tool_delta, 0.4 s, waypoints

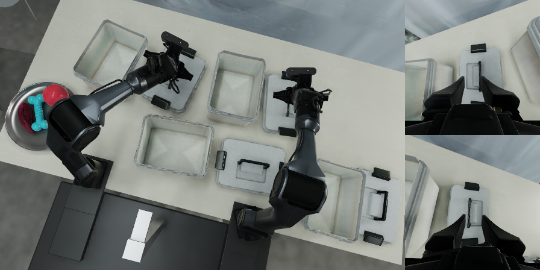R 379 831 347, 25 86 45, 97 -22 -12, 33. L -47 833 442, 5 86 51, 90 19 -40, 34. Camera 981, 7 97 23, 100 -7 0

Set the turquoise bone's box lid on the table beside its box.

R500500500500500500501 L500502495499499500501
